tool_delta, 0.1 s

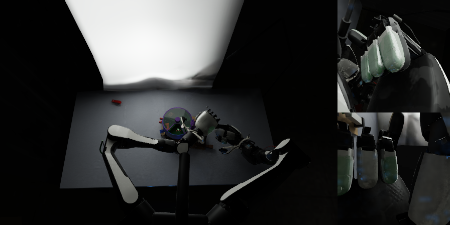R 242 1050 393, -62 -56 55, 6 -73 -68, 30, tips 44 97 65, 48 45 74, 19 76 -1, 32 72 -13, 47 73 -29. L 193 1011 419, 40 85 36, 63 -53 56, 12, tips 15 -90 64, 20 -55 69, 9 -76 -4, 27 -74 -14, 44 -77 -30. Camera 1209, 0 91 42, 100 0 0

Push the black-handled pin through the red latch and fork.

R500500500500500500497t500500500i500500500 L498501502500501500488t500500500i500500500l500500500
